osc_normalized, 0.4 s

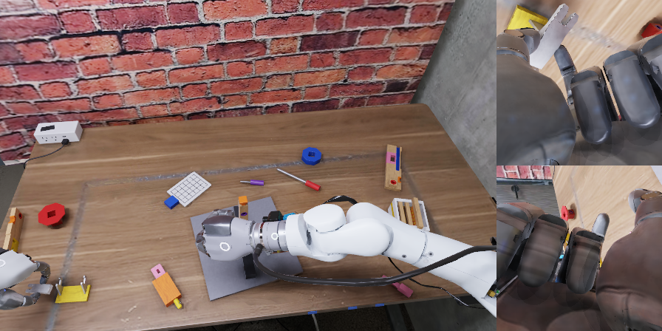R 444 82 176, 79 17 -58, 2 -97 -26, 27, tips -57 -147 230, -54 -182 230, -26 -147 132, -5 -150 127, 11 -158 120. L 411 501 76, 10 12 -99, 97 -22 7, 18, tips -70 155 214, -69 181 215, -34 149 119, -14 153 120, 4 157 115. Camera 41 66 873, 64 -10 -76, -15 -99 0

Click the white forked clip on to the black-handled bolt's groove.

[0.020, 0.165, 0.116, 0.173, 0.113, -0.011, 0.45, 0.000, 0.000, 0.000, 0.000, 0.000, 0.000, 0.000, 0.000, 0.000, 0.000, 0.000, 0.000, 0.000, 0.000, 0.000, 0.046, -0.242, 0.131, -0.127, -0.033, -0.034, 1.00, 0.000, 0.000, 0.000, 0.000, 0.000, 0.000, 0.000, 0.000, 0.000, 0.000, 0.000, 0.000, 0.000, 0.000, 0.000]
